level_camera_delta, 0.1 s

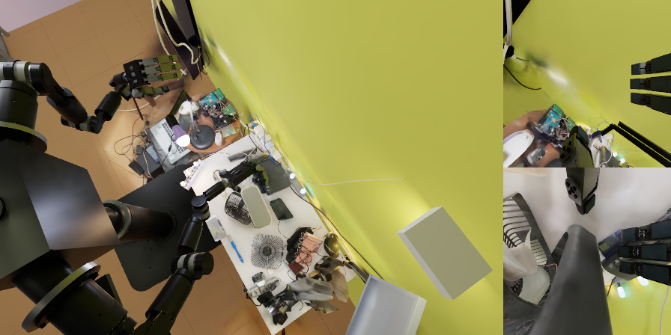R -32 1251 225, 27 71 -65, -96 14 -25, 80, tips -112 -53 139, -129 -134 124, -109 -163 138, -86 -183 130. L -386 982 670, 65 63 42, 54 -78 33, 114, tips -112 41 144, -161 174 130, -136 197 129, -109 216 121. Camera 1278, 0 97 26, 100 0 0

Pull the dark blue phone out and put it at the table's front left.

R494502508500500501499t501499500i498497502m500500500 L501498500t500500500i500500500m501499500r501499500
